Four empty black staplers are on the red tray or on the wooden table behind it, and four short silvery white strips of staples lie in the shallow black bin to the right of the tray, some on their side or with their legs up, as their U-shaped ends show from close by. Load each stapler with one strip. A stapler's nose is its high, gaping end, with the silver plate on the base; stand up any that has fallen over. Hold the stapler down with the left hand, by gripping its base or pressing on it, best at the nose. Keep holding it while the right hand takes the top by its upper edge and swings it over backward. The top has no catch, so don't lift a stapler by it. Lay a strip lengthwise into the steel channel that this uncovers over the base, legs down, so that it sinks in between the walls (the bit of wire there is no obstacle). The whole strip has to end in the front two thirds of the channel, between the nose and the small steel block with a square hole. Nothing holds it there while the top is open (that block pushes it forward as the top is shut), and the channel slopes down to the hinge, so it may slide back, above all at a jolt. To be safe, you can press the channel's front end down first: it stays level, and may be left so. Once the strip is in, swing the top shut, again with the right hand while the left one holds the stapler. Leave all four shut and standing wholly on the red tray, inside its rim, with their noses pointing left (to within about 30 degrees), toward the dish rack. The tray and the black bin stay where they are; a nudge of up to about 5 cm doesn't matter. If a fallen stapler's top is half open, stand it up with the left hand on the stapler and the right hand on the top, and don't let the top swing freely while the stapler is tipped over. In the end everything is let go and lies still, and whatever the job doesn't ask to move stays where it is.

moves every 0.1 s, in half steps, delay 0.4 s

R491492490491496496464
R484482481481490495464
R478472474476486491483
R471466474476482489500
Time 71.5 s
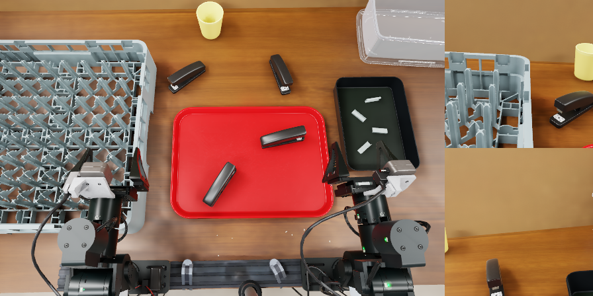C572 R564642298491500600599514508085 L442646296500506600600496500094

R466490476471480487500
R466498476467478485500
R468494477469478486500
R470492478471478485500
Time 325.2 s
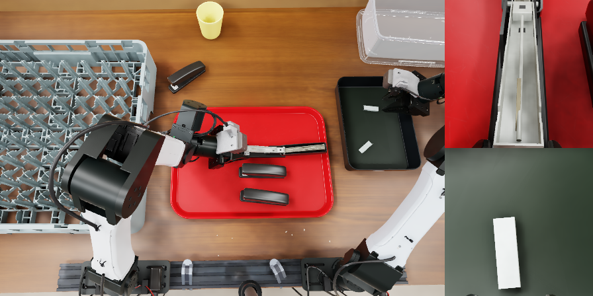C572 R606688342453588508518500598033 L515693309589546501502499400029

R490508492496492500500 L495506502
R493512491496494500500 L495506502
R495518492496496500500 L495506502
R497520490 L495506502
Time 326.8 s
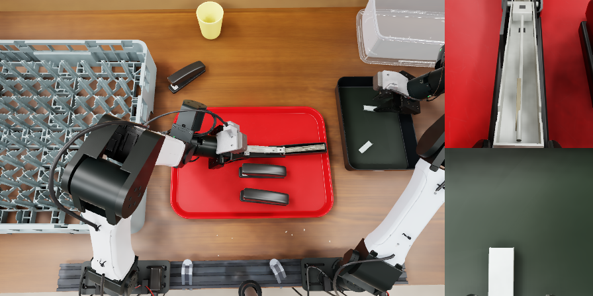C572 R603691343452588505511501599033 L515693309589546501502499400029

L495506502
L495506502
R500504500 L495506502
R500508500 L495506502
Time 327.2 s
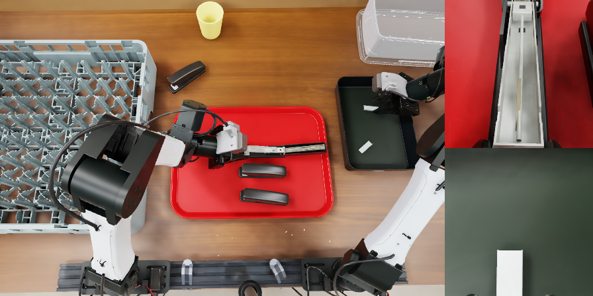C572 R603692342452588504511502599033 L515693309589546501502499400029

R500512500 L495506502
R501514503 L495506502
R501512503 L495506502
R501508503 L495506502
R503504503 L495506502
R502502505 L495506502
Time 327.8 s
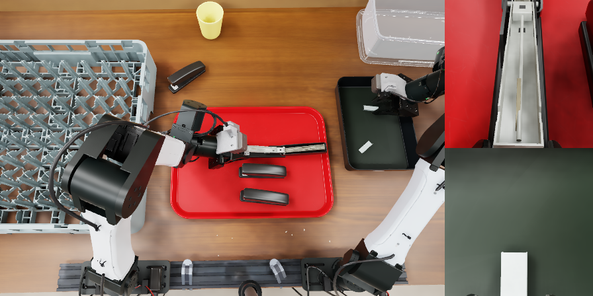C572 R603693341451587503511503599033 L515693309589546501502499400029

R502502505503500499475 L495506502
R502502505503500499475 L495506502
R502500501500502500490 L495506502
L495506502
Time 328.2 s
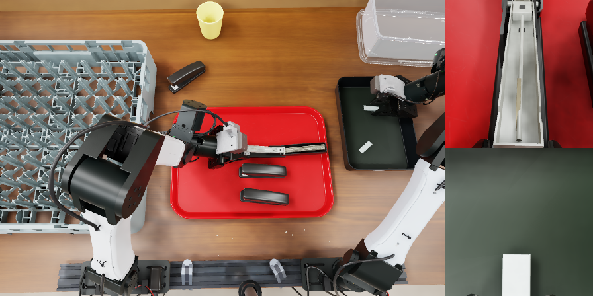C572 R603694341451587503511503599033 L515693309589546501502499400029

L495506502
L495506502
L495506502
L495506502
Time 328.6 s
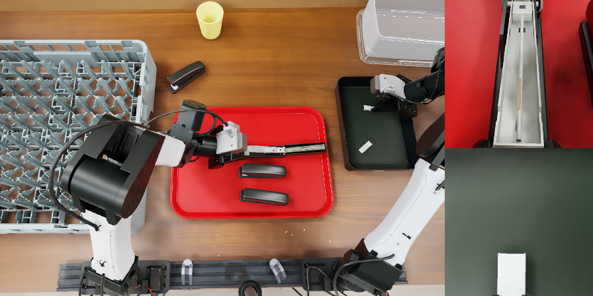C572 R603694342451587504511502599012 L515693309589546501502499400029

L495506502
L495506502
L495506502
L495506502
L495506502
L495506502
L495506502
L495506502
L495506502
L495506502
L495506502
R494458500503498499500 L495506502
R485414501506496496500 L495506502
R464380488506494496500 L495506502
R447350488511494493500 L495506502
R423344477513492494500 L495506502
R408360465510492497500 L495506502
R408396461506494500500 L495506502
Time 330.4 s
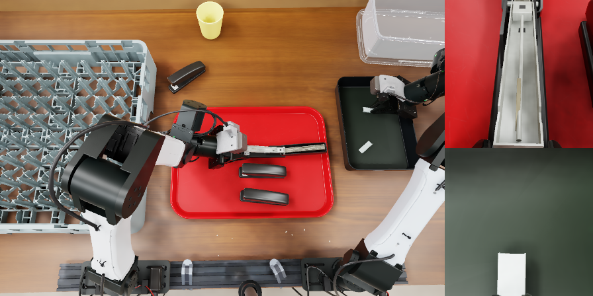C572 R601690339450586500511507599012 L515693309589546501502499400029

R414424463506496502500 L495506502
R418438467506498502500 L495506502
R443446481507500503500 L495506502
R440450484510500502500 L495506502
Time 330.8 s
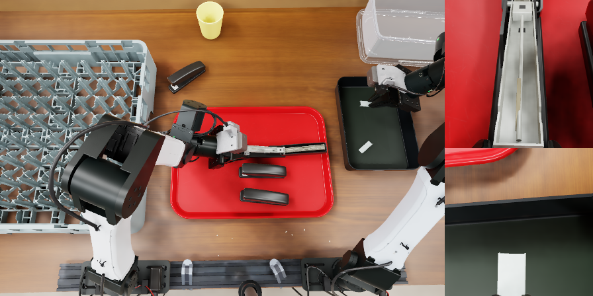C572 R587671333451587499506505600012 L515693309589546501502499400029

R431456478510500502500 L495506502
R415456470507498503500 L495506502
R436456482509498504500 L495506502
R438462483509500505500 L495506502
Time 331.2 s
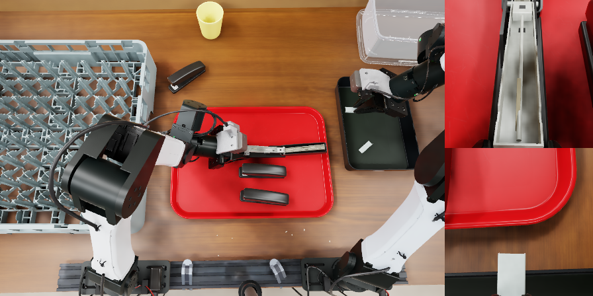C572 R577667328451587497504506600012 L515693309589546501502499400029

R432470476509500505500 L495506502
R418472469509498505500 L495506502
R435468480509500505500 L495506502
R439472481508500507500 L495506502
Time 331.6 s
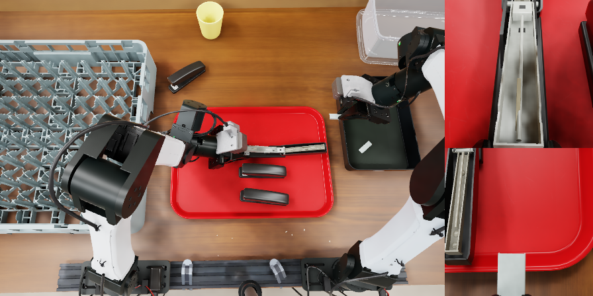C572 R567666323451587495502506600012 L515693309589546501502499400029

R434482477506500507500 L495506502
R418486467503498508500 L495506502
R438478477506500507500 L495506502
R442484478505502508500 L495506502
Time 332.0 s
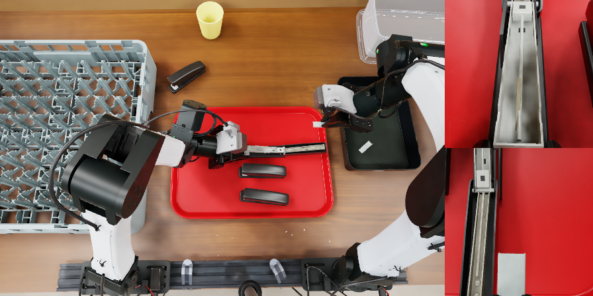C572 R555667317450587494500507600012 L515693309589546501502499400029

R438494479505502508500 L495506502
R424502469502500507500 L495506502
R421508472501502509500 L495506502
R429510479503504510500 L495506502
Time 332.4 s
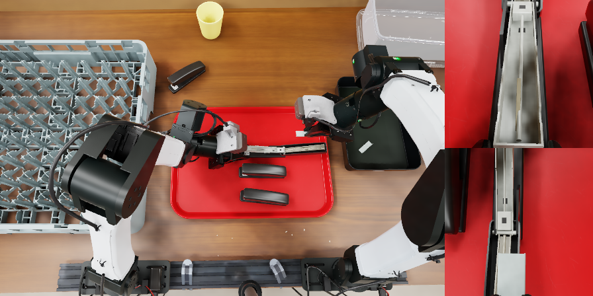C572 R547669313450586493499507600012 L515693309589546501502499400029

R439508486503506510500 L495506502
R459494491503504510500 L495506502
R465488497505504510500 L495506502
R466490504507502509500 L495506502
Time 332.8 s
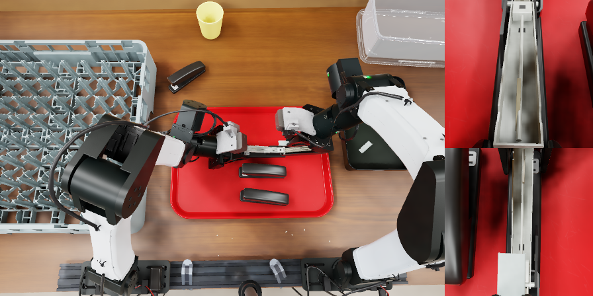C572 R535676308449586492497507600012 L515693309589546501502499400029

R467492502505502508500 L495506502
R470492501505500508500 L495506502
R473490503503502508500 L495506502
R476490506505500508500 L495506502
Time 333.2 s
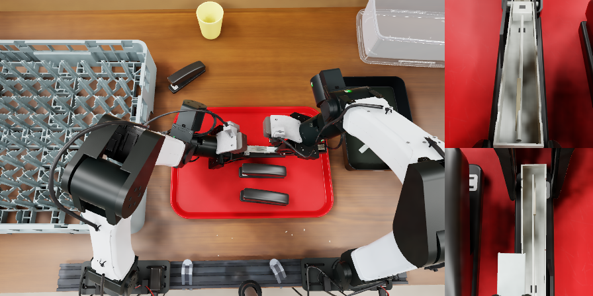C572 R530680307447585493499507600012 L515693309589546501502499400029

R477492510505500508500 L495506502
R479494511506500507500 L495506502
R479496511506500507500 L495506502
R483496506504500506500 L495506502
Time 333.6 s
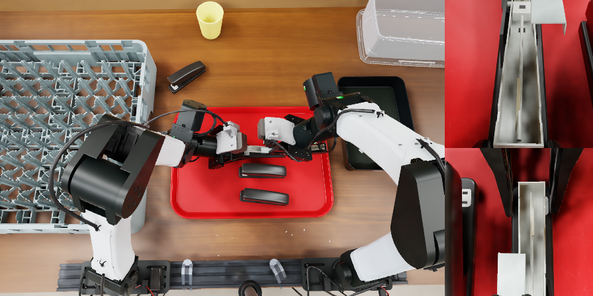C572 R528682307446584495500506600012 L515693309589546501502499400029

R486494503 L495506502
R489490500 L495506502
R489490502 L495506502
R489490502 L495506502
